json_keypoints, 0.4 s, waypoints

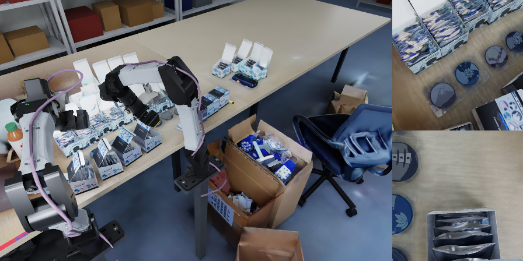R 275 -178 140, 2 -45 -89, -100 -8 2, 94. L 285 108 262, 59 -37 -72, -50 -87 4, 93. Camera -511 230 836, 57 -49 -66, -65 -76 -1
{"right": {"points": [272.7, -124.6, 247.2, 331.5, -173.5, 138.7, 218.3, -183.1, 141.2]}, "left": {"points": [214.8, 152.4, 348.3, 257.0, 58.9, 264.1, 313.7, 157.0, 259.9]}}

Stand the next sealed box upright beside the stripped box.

{"right": {"points": [238.3, -335.4, 257.4, 313.8, -340.8, 148.1, 201.0, -348.3, 130.4]}, "left": {"points": [214.8, 152.7, 348.1, 256.7, 58.6, 264.1, 314.0, 157.5, 259.7]}}
